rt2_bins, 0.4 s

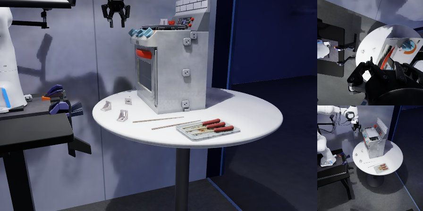R 496 137 384, 2 1 -100, 98 18 2, 59. Camera 134 -1094 367, 41 86 -29, 90 -43 0

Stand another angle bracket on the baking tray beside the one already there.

0 120 130 92 119 128 140 80
